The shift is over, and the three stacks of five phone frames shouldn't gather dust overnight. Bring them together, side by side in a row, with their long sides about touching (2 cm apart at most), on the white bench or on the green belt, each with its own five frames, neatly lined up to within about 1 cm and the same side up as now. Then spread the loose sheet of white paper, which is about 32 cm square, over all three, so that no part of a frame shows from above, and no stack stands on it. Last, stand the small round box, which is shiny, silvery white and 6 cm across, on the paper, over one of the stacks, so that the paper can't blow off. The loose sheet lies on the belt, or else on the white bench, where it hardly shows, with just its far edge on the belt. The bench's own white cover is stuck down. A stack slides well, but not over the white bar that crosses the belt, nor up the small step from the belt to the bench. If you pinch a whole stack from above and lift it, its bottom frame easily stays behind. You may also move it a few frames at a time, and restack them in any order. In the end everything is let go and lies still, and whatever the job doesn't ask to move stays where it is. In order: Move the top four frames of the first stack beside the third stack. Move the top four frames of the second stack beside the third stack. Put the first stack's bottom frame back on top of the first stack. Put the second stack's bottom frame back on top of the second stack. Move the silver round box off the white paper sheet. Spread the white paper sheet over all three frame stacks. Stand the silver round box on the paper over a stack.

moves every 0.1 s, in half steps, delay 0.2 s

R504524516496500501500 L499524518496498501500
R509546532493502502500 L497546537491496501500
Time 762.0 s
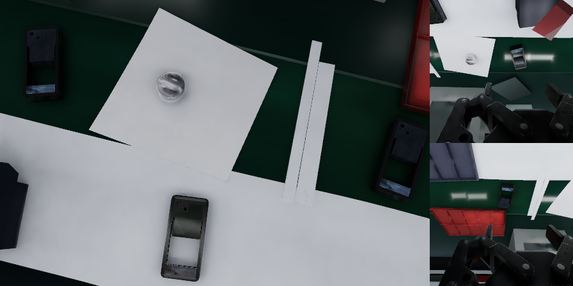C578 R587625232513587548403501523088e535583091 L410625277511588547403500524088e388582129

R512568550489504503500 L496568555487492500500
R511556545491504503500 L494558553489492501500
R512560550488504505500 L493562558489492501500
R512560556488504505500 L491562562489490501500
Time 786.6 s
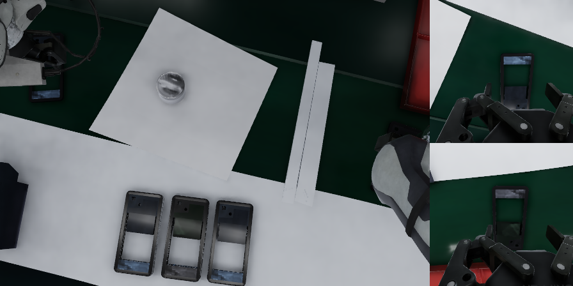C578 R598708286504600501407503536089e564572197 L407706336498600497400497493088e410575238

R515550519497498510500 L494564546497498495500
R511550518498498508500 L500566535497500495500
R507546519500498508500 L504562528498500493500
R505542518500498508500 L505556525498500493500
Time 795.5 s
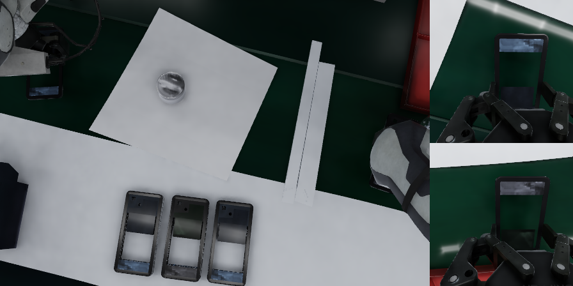C578 R593712289499600502405498532077e564575201 L411712337503600496400503495076e411579243

R422482432497496495490 L542482391504504507490
R419482435499494496490 L544482392504504507490
R417480437499494496490 L546478393504504507490
R419478437501494496490 L547476395506504506490
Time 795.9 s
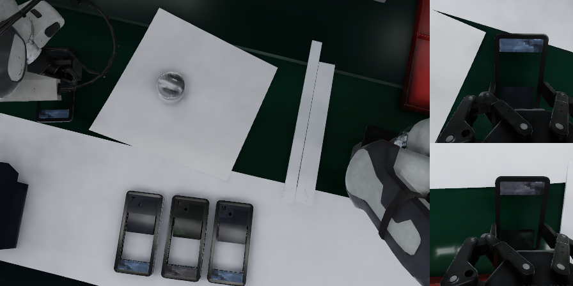C578 R581712282498600500404499529077e560570196 L419712324502600494400502498076e413573236

R419476437501496496490 L547474395506504506490
R419476437501494496490 L546476393506504506490
R421478438502494494490 L545476395506504506490
R421478438502494494490 L545476395507504504490
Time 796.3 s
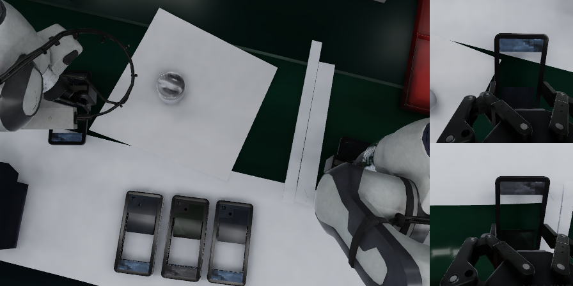C578 R568712276498600499403498526077e556567192 L427712312502600493400502501076e414569229

R421478438504494495490 L545476395507504504490
R423478439503494497490 L544476396507504504490
R423478439503494497490 L544476396507504504490
R425478439503494497490 L544476398509504505490
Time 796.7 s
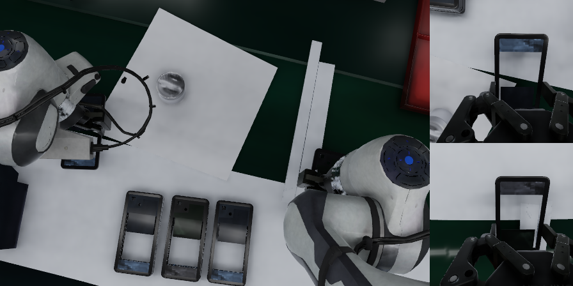C578 R555712269498600499403499522077e552565188 L435712299501600492400502503076e415565222

R424478441503496497490 L544476398509504505490
R424478441504494495490 L544478398510504503490
R424478441504494495490 L544478398510504503490
R426478442504494495490 L541478400508504502490
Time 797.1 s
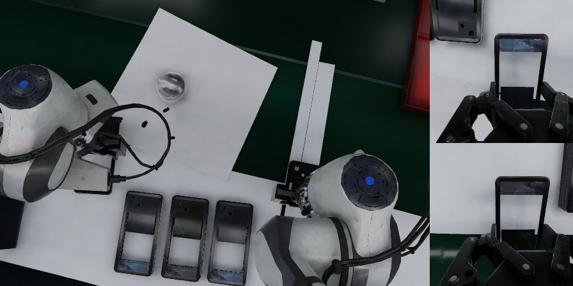C578 R542711263498600499402498520077e549563184 L443712286500600492400501506076e415562216

R426480442504494495490 L541478400508504502490
R427480444504494495490 L541478402510504503490
R429480445503494497490 L542478404510504501490
R429480445503494497490 L541478402510504501490
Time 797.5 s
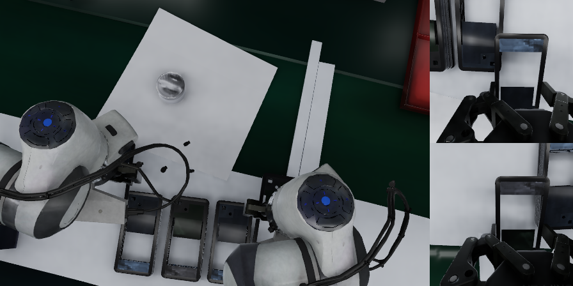C578 R529711257499600498401499516077e546562181 L451712274500600492400501508076e416560210

R432480448505494497490 L539478405510504501490
R440480450506496495490 L533478414510502501490
R455482457506498495490 L524480430508502500490
R471490464506498495490 L516488442508500500490
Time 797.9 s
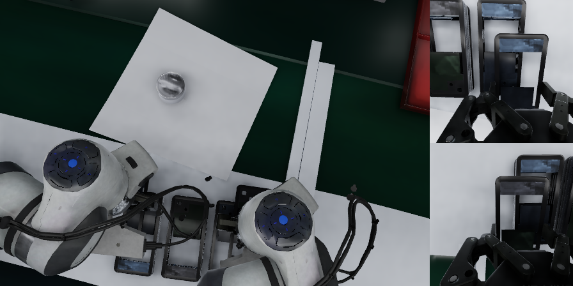C578 R516711251498600498401499513077e543561178 L459711261499600492401500511076e416559205

R484498472506498495490 L510494453509500499490
R491502476 L509500459509500499490
R492504479 L507500462509498499490
R491506481 L507500464509498499490
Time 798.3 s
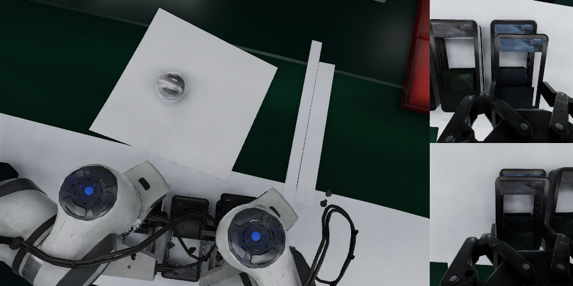C578 R511712248499600499401499512077e542561177 L462712255499600493401499513076e416558202

R493506483 L505500470507498498490
R496512486 L501504477506498500490
R499516489 L499508483506498500490
R501520490 L498512485506498500490
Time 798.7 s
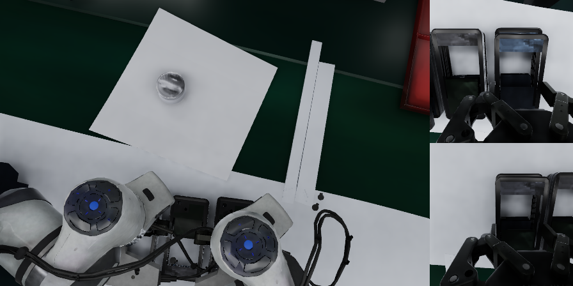C578 R509713246499600499401499512077e541561178 L463713252499600494401499513076e417558202

R502516492 L498514487506498500490
R502510492 L498512487
R504504493 L498508487
R504500495 L500504487
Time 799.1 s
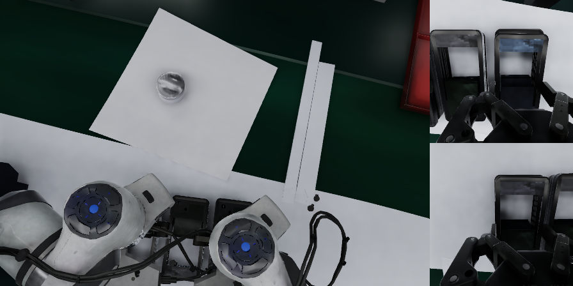C578 R509715246499600499401499512077e541562180 L463714252499600494401500513076e417558202

R504498495 L500502487
R504498495 L497502489
R504498495 L496500493
R504498495 L497498497
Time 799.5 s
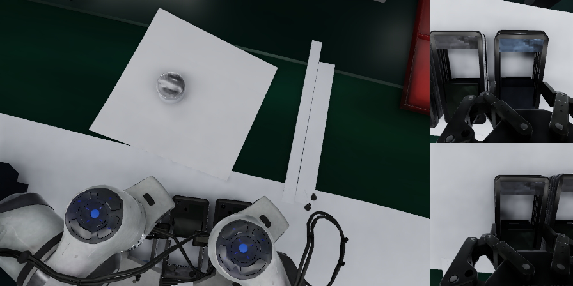C578 R509716246500600500401500512077e541562180 L463715251499600495401499512076e418559203

R503496497 L498494501
R502496499 L497494503
R502494499 L497494503
R502494501 L497494503
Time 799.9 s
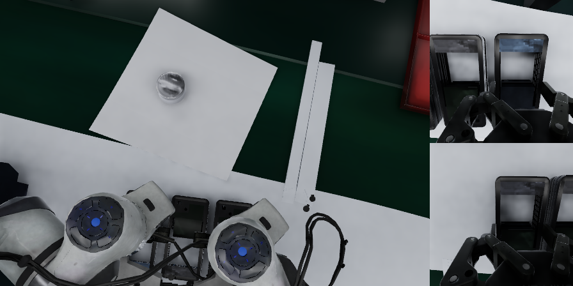C578 R509716245500600500401500512077e541562180 L463715250499600496401499512076e418558202

R502494501 L497494503
R502494501 L497494503
R502494499 L498494501
R502496499 L498494501
L498496499
L499498498
L497500497
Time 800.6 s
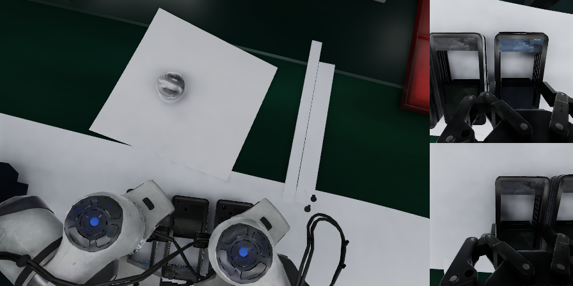C578 R510715245500600501401500512077e541562179 L463715251499600497401500512076e418558202

L497500497
hold
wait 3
R500500500498498499514 L500500500498500499514
R500500500498498499512 L500500500498500499512
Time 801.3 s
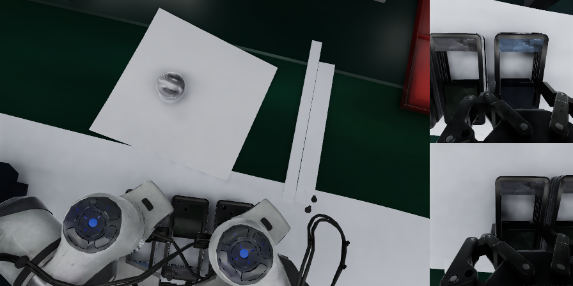C578 R510715245500600501401500512077e541562179 L463715251499600497401499512076e417558202

R500500500498498499512 L502500501500500500512
R500500500498498499510 L502500501500500500507
hold
hold
